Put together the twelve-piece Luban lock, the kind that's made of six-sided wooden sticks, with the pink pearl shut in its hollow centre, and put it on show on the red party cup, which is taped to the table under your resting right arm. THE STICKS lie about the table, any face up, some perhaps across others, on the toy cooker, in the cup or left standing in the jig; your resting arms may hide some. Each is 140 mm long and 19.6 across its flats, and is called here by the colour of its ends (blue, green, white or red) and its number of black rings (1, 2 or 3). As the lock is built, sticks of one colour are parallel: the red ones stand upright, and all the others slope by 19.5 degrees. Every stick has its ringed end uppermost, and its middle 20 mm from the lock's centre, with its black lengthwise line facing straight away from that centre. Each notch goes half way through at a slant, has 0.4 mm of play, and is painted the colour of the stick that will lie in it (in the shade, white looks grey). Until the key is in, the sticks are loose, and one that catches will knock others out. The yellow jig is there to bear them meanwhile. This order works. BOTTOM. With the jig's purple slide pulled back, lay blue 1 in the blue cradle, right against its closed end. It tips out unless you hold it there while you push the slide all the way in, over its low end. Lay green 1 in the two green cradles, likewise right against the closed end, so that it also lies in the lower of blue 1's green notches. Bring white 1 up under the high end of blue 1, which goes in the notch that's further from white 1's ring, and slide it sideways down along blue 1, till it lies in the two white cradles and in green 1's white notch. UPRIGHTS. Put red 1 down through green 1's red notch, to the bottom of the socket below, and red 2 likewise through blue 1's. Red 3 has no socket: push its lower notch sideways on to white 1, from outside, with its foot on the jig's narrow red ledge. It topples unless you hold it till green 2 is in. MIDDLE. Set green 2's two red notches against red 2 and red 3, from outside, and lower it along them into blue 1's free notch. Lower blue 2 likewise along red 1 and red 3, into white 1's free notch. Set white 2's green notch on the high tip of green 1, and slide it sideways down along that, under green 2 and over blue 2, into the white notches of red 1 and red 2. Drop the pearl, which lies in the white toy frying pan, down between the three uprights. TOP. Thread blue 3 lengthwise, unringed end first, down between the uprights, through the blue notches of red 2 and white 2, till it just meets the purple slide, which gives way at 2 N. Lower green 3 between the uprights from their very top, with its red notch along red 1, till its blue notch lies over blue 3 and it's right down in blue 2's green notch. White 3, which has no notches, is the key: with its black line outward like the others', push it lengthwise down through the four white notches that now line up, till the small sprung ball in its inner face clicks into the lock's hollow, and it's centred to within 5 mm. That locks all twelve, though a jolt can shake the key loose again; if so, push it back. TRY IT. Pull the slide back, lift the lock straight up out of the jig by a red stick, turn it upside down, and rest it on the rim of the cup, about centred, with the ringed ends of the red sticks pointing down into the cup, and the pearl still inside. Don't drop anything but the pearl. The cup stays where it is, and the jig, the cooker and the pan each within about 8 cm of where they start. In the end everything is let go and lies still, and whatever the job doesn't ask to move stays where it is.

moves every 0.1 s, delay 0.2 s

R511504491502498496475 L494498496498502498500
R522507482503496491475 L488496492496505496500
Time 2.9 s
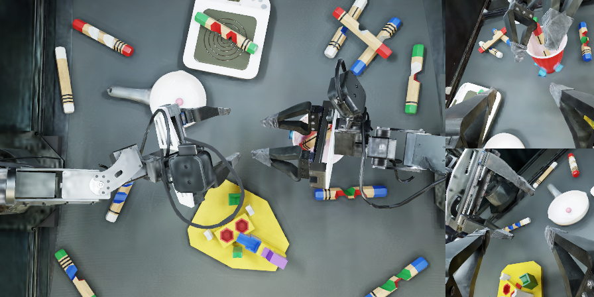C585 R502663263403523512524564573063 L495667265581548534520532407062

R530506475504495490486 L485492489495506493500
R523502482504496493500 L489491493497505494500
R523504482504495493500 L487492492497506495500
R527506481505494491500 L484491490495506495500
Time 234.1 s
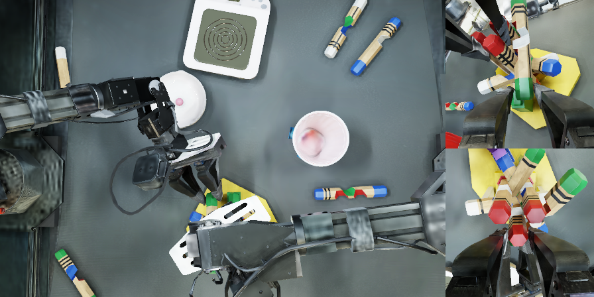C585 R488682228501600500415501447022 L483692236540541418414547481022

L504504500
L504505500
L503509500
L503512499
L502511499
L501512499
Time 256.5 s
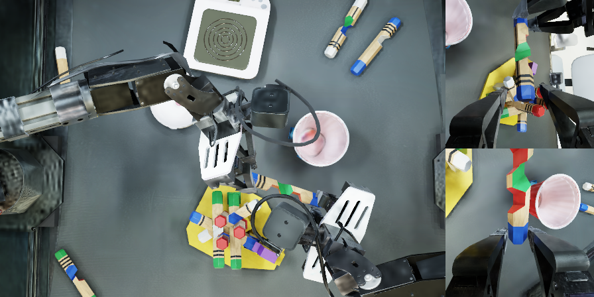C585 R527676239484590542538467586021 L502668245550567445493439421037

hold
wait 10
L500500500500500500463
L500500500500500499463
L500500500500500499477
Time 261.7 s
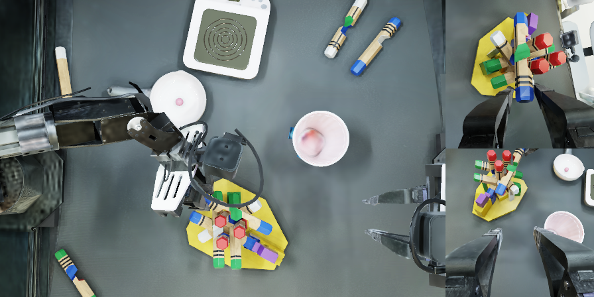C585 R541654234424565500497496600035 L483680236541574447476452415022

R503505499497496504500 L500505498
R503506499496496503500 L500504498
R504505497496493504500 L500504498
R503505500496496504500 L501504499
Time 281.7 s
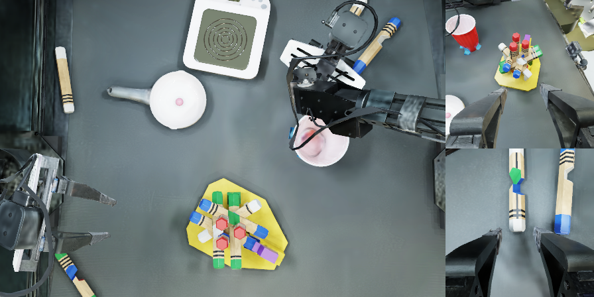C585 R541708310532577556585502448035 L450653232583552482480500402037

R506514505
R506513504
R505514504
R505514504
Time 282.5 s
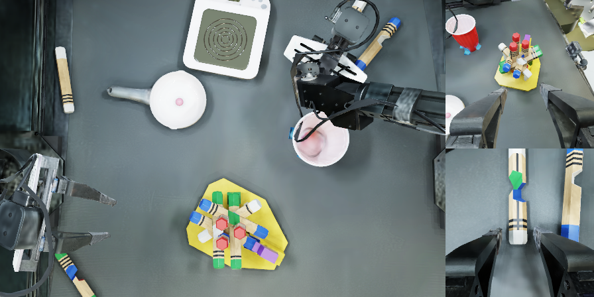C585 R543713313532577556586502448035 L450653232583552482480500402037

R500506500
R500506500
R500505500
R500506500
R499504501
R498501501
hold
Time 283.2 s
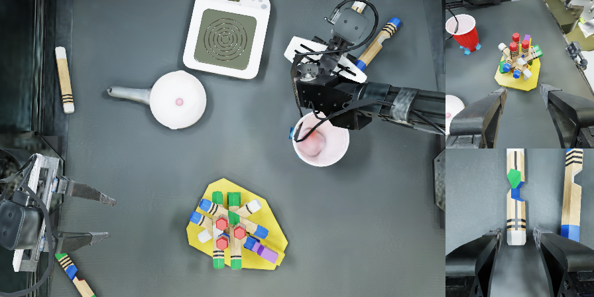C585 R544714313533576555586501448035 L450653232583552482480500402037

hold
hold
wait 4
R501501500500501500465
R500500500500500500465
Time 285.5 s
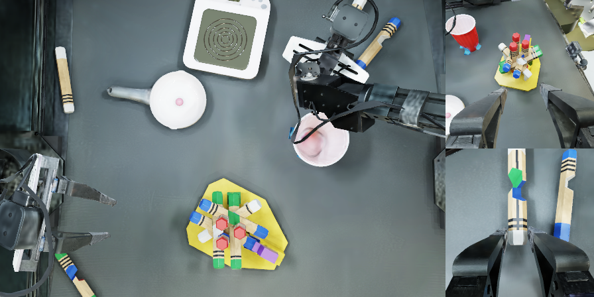C585 R542707311531578555588499453022 L450653232583552482480500402037

R492485479491484503490
R492486479492483504490
R492487478492482504490
R491487478493482504490
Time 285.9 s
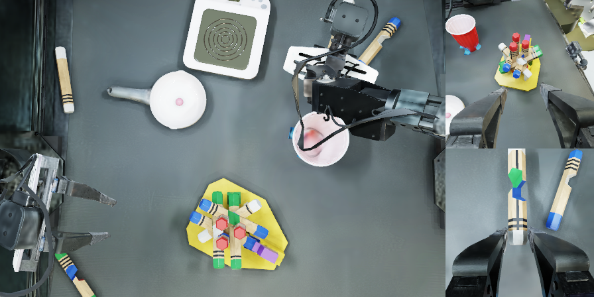C585 R539700305519584551595496470022 L450653232583552482480500402037

R493491484495489503490
R495495490498495503490
R498498495
R498498496
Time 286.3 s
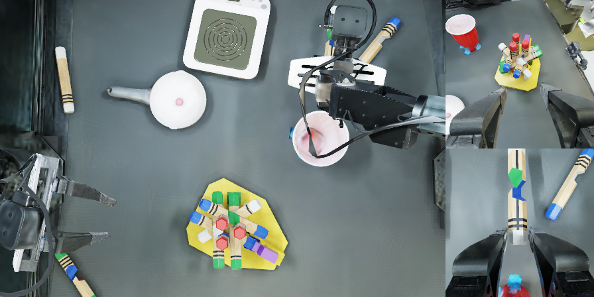C585 R538697300509588546599498486022 L450653232583552482480500402037

R498499496
R498499496
R497499497
R498499498
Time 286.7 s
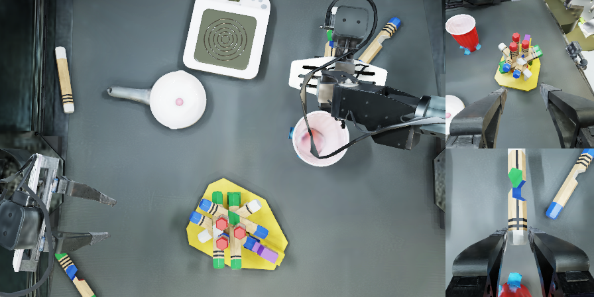C585 R538697299507588546599499487022 L450653232583552482480500402037

hold
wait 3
R498492493497493501490
R494485486494486503490
R492480482493482506490
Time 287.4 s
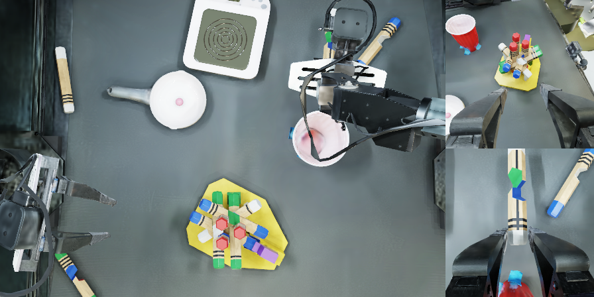C585 R537696298506589546599499489022 L450653232583552482480500402037

R491479480493481507490
R491480480494481507490
R492482481495481506490
R491484481496480507490
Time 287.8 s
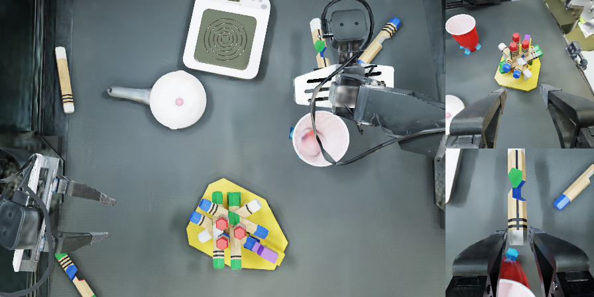C585 R535689292491592538599504513022 L450653232583552482480500402037

R491485480497480507490
R491487480498481508490
R490488480498481508490
R489489480499480509490
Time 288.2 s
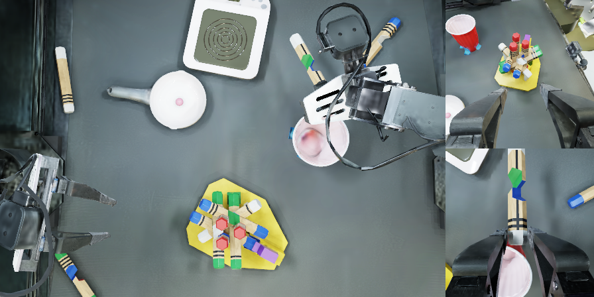C585 R532683285475592530592513538022 L450653232583552482480500402037

R490490480500480509490
R490490481501481510490
R489490481502482510490
R490492481503482510490
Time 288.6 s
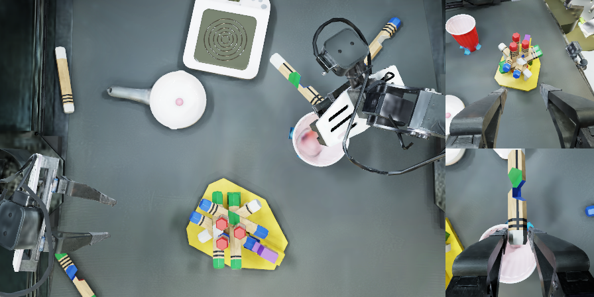C585 R529678278459589521577521561022 L450653232583552482480500402037

R490492482504482510490
R490494482505483511490
R490494483505484511490
R490497482507484511490
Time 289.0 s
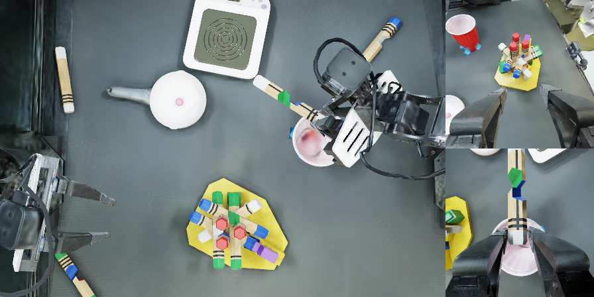C585 R527675271445582514557525579022 L450653232583552482480500402037

R489498482507484511490
R489498481508484510490
R489498481509486510490
R489498480510486510490
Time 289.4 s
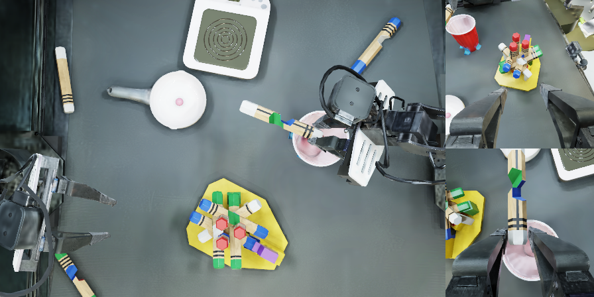C585 R524673265432573508534521592022 L450653232583552482480500402037

R489498480511486510490
R490498482510488509490
R491499485509491507490
R492499488507493506490
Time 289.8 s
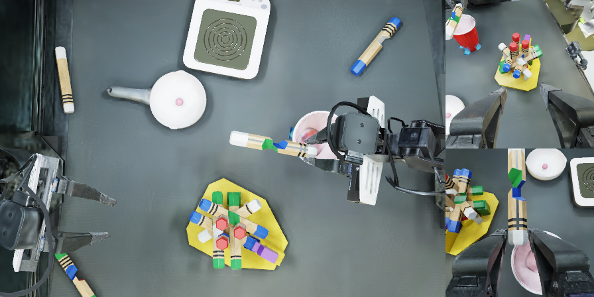C585 R522671257422563504513510599022 L450653232583552482480500402037

R495500493504496503490
R495501495502498502490
R495502495503497502490
R495502493505496503490
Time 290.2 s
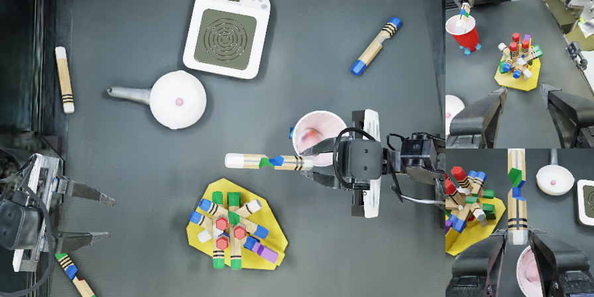C585 R520670253418557502502501600022 L450653232583552482480500402037

R495502493505497503490
R495501493504497503490
R495501495503498502490
R496502498
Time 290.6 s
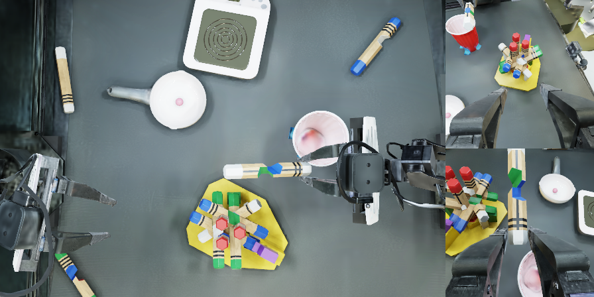C585 R519669250416554501497493600022 L450653232583552482480500402037

R497503501
R498504502
R498505501
R498505501
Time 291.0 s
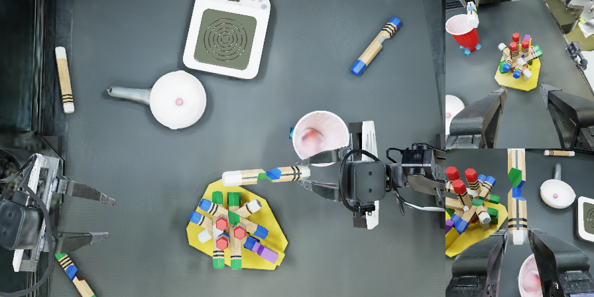C585 R519669249415552500495491599022 L450653232583552482480500402037

R498503501
hold
hold
hold
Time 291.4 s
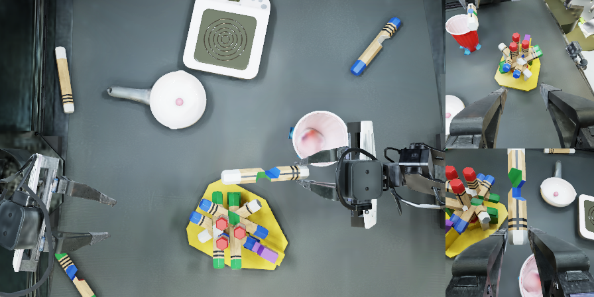C585 R518670249415553501496492600022 L450653232583552482480500402037

R497501493506496501490
R494502486513491503490
R492500479517489505490
R491497477519488506490
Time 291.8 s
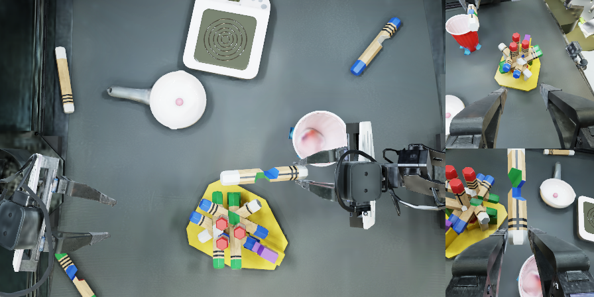C585 R517670249415552501494488599022 L450653232583552482480500402037

R491495478519490506490
R491493479519491505490
R492495478518493504490
R491493478517494504490
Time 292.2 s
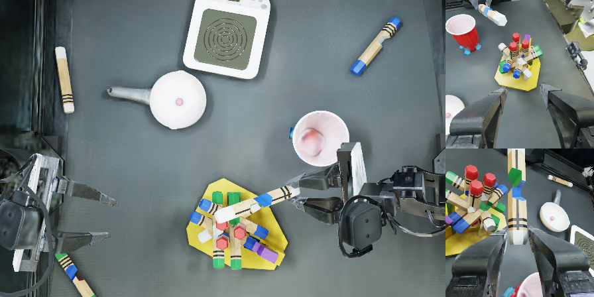C585 R514669241411545500480462590022 L450653232583552482480500402037

R488491478518495504490
R486489479518495504490
R486491479519496503490
R487493479520496502490
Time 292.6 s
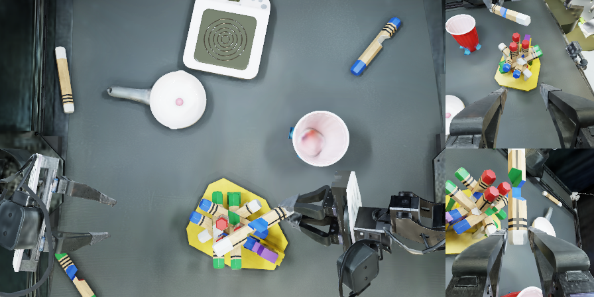C585 R512668233409542503475439575022 L450653232583552482480500402037

R488496478519497501490
R490498478519497501490
R491501478520497500490
R492501478520497500490
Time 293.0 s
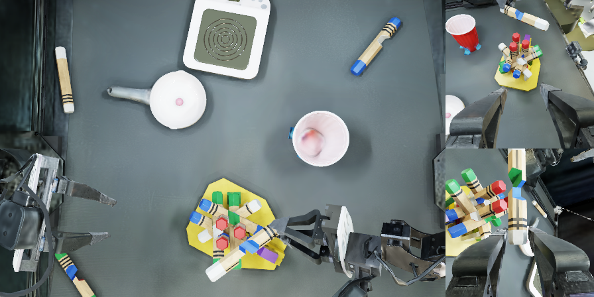C585 R508668226409540509471422555022 L450653232583552482480500402037

R493504477520498500490
R494505477520498500490
R494506476520498501490
R493507476520498501490
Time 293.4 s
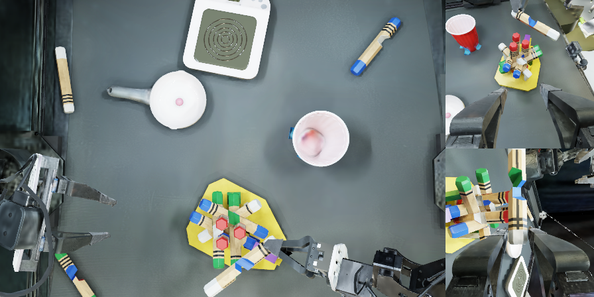C585 R506672219409538517468410530022 L450653232583552482480500402037

R492508477520499502490
R491508478520500503490
R492509481520500503490
R492508484518501503490
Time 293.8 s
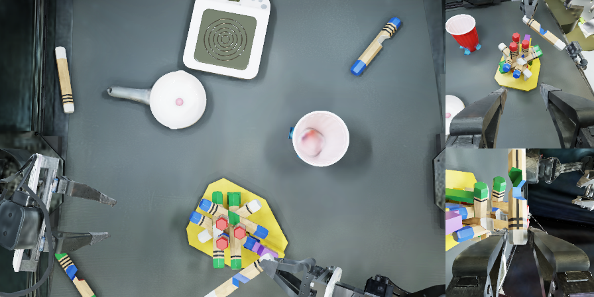C585 R505677212409533525467406504022 L450653232583552482480500402037

R494504488513501503490
R496501496506500503490
R498499502502499503490
R498499505
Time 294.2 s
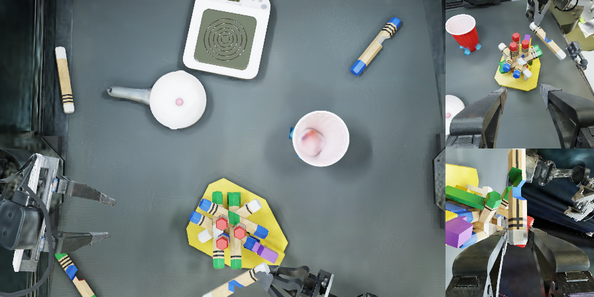C585 R503682208409526533468406484022 L450653232583552482480500402037

R500501508
R500502510500501501490
R500501509
R500497506
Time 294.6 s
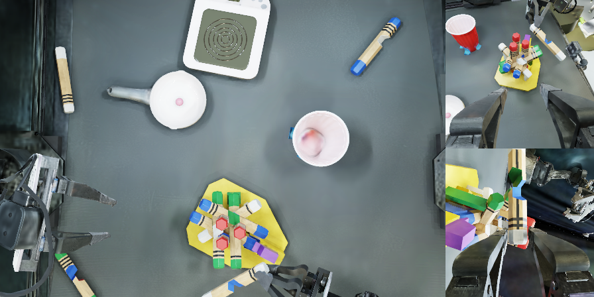C585 R503683208408524532470406483022 L450653232583552482480500402037

R500494502
R500493502
R500494501
R500494501
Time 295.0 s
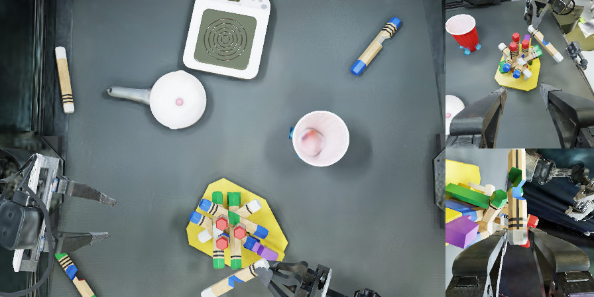C585 R503684209409524533469406483022 L450653232583552482480500402037

R499493500
R500494501
R500494500
R499493500
R500494501
R500495501
R500498501
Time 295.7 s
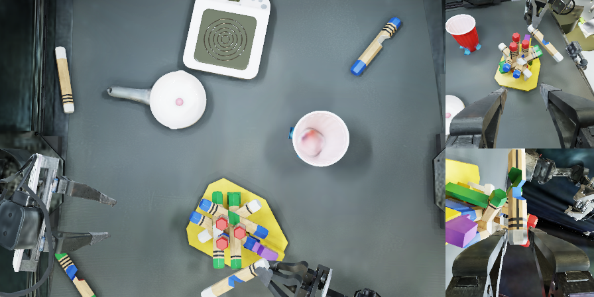C585 R503683210409523533470406483022 L450653232583552482480500402037

hold
hold
hold
hold
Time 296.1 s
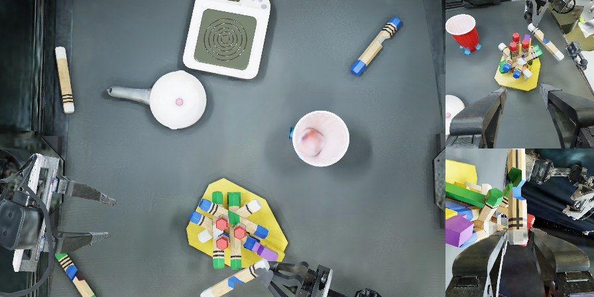C585 R503682209408523532470406483022 L450653232583552482480500402037

R500502503
R501503505
R501505506
R501505507500499500490
R501505507
R501505507
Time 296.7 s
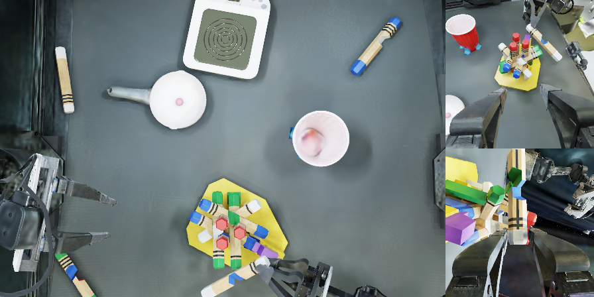C585 R503683211408523532471406483022 L450653232583552482480500402037

R501504504
R500503501
hold
R500502500
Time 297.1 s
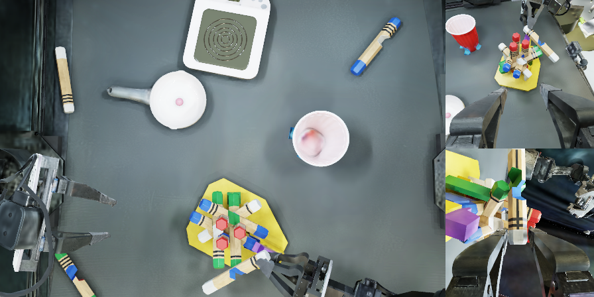C585 R504684213408523532471406483022 L450653232583552482480500402037

R500502502
R500502501
R500502501
R500502500
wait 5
R501502502
R501503504
R501504505
R501505505501500500490
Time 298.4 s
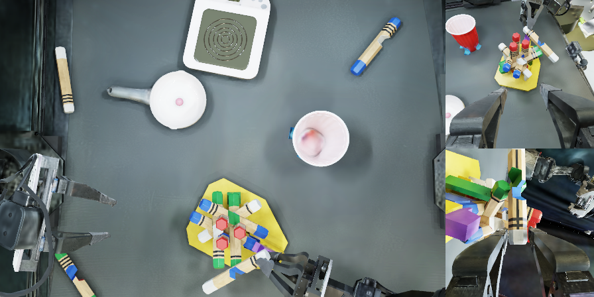C585 R504684213408523532471406483022 L450653232583552482480500402037

R500504505
R500504505
R500503504
R501503503
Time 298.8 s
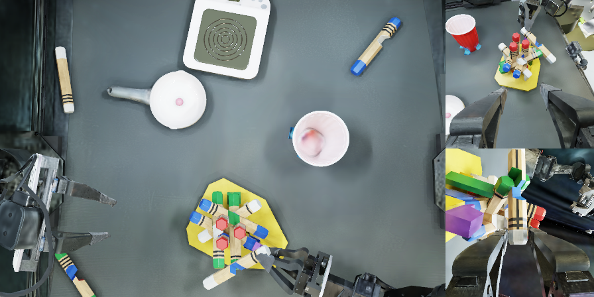C585 R504685215408523532471406483022 L450653232583552482480500402037

R501503501
R500502500
hold
hold
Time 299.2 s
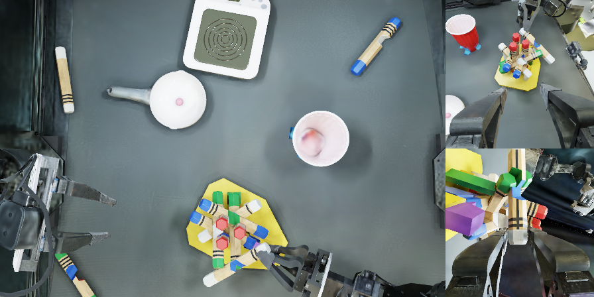C585 R504686216408523532471406483022 L450653232583552482480500402037

hold
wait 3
R500501502
R500502504
R500502506
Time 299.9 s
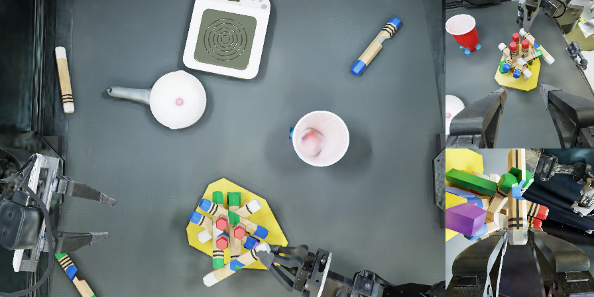C585 R504686216408523532471406483022 L450653232583552482480500402037

R500502507
R500502506
R500503506
R500503506
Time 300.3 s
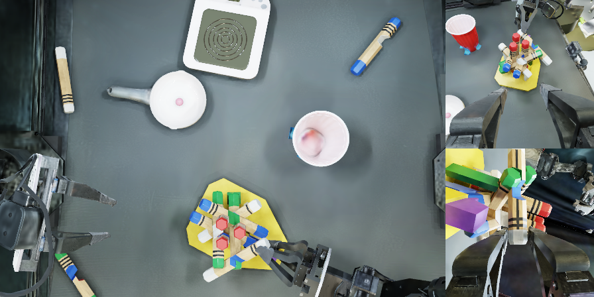C585 R504687218408522532471406482022 L450653232583552482480500402037

R500503505
R501504506
R501503506
R500504506
